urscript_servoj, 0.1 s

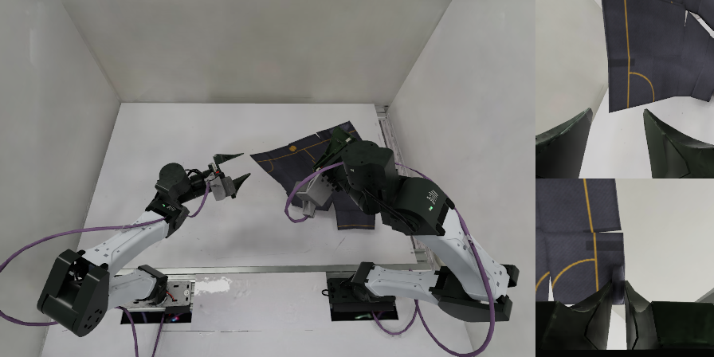R joints 55 62 93 -59 34 -108, 252 -167 457, 87 27 -41, 15 64 75, 12. L joints -29 67 34 39 39 37, 292 46 276, 38 -92 5, -69 -32 -64, 54. Camera -133 8 955, 49 -4 -87, -3 -100 3
servoj([0.9617, 1.0872, 1.6193, -1.0282, 0.5968, -1.8804]) # right
rq_move(221) # right
servoj([-0.5125, 1.1743, 0.5898, 0.6815, 0.6890, 0.6426]) # left
rq_move(95) # left

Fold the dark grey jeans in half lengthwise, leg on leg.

rq_move(255) # right
servoj([-0.5193, 1.1718, 0.6100, 0.6826, 0.6811, 0.6357]) # left
rq_move(94) # left
